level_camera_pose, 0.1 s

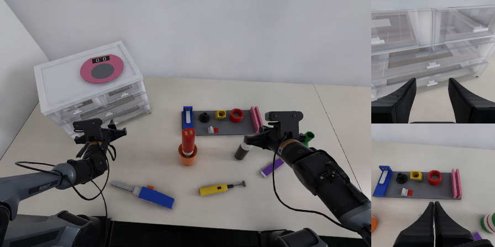R 244 487 281, -5 63 77, 100 2 5, 0. L -293 568 349, -20 42 89, 98 0 21, 45. Camera 709, 1 85 53, 100 -1 0
R561622320495563577600502505000 L427642337480542589598500521045

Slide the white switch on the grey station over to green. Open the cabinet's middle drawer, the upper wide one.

R557624325494569573600503505000 L427644340474543586596500529044
